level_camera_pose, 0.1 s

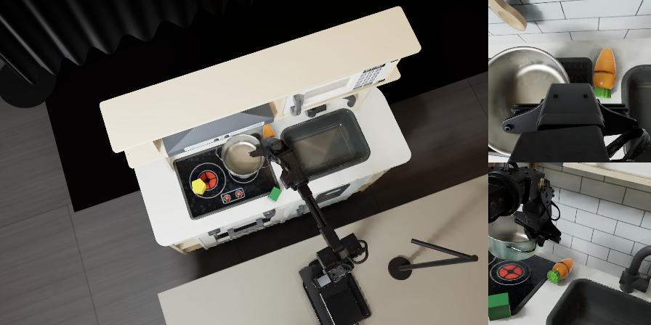R 47 1254 381, -32 85 42, 92 16 36, 9. Camera 1425, 0 97 26, 100 0 0
R512813345468585542592516536009

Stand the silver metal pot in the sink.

R521815345471587541592515535000
